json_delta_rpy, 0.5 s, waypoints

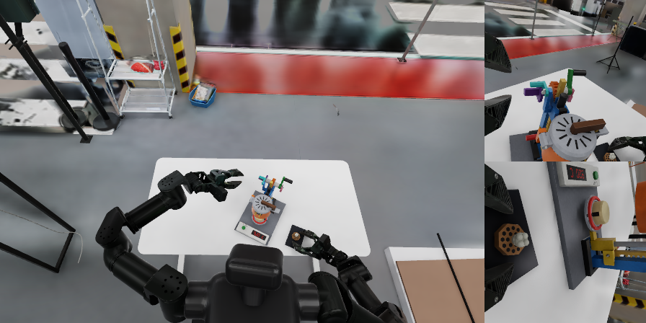R 364 -261 11, 58 65 -48, 74 -67 -1, 65. L 529 38 320, 40 -75 -52, -55 26 -80, 31. Camera -109 45 1399, 56 -1 -83, 2 -100 2

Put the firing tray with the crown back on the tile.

{"right": {"position": {"x": -6.3, "y": -7.2, "z": 4.8}, "rotation": {"roll": 0.1, "pitch": 0.1, "yaw": 0.0}, "grip": 1.00}, "left": {"grip": 0.33}}
